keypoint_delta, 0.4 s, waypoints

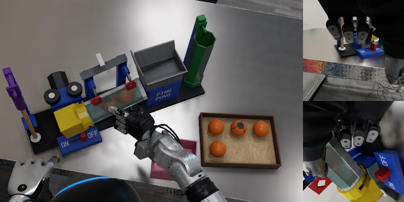R -20 771 377, -80 -50 32, 15 -69 -71, 46, tips 8 -73 140, 8 -138 138, 15 -88 86, 26 -93 78, 38 -100 70. L -132 803 213, 39 91 12, -9 -9 99, 70, tips -4 61 132, -4 155 130, 11 95 81, 26 99 78, 41 103 69. Camera 865, 8 89 46, 100 -9 0

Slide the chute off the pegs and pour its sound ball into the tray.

R501477460510463467497527533 L500500500500500496499500504t500500500i500500500
